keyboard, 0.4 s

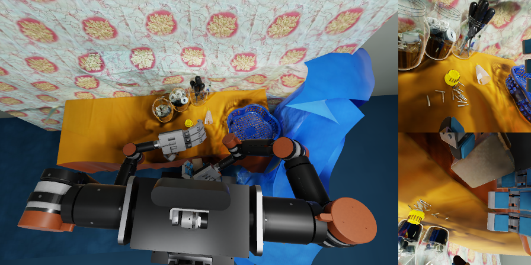R -2 1227 195, -28 55 79, 96 11 26, 41, tips -98 -59 140, -111 -128 142, -71 -124 130, -45 -140 127. L -76 1091 324, 4 76 65, 75 -45 48, 117, tips -103 43 145, -142 182 139, -112 197 138, -80 209 137. Camera 1238, 0 95 31, 100 0 0

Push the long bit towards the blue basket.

R> x2 L> a9 f45 w11 k15 q4 j11 z2
